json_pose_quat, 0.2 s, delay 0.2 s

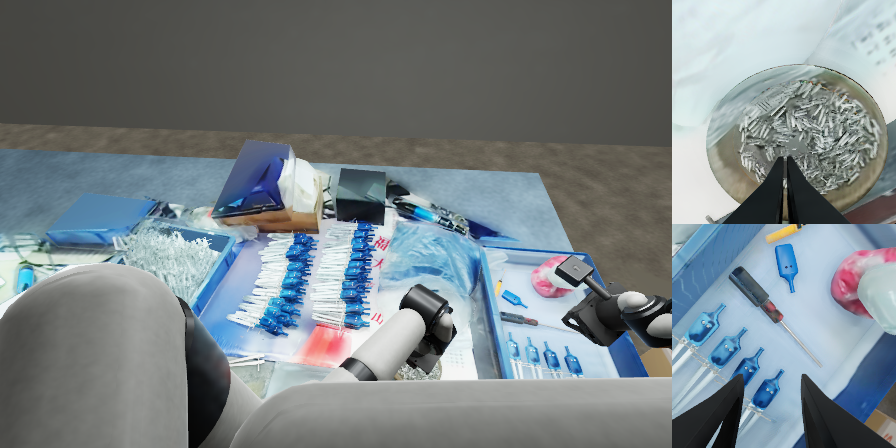R 378 -383 151, 42 6 -90, 53 -83 19, 38. L 347 -77 34, 6 -6 -100, -68 -73 1, 2. Base. Camera 63 58 763, 69 3 -73, 0 -100 -4
{"right": {"position": [0.378, -0.383, 0.151], "rotation": [0.036, 0.932, 0.290, 0.216], "gripper": 0.038}, "left": {"position": [0.347, -0.077, 0.034], "rotation": [0.017, 0.930, -0.365, 0.037], "gripper": 0.002}, "base": [0.000, 0.000, 0.000]}

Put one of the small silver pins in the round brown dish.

{"left": {"position": [0.350, -0.081, 0.019], "rotation": [0.009, 0.926, -0.376, 0.039], "gripper": 0.000}}
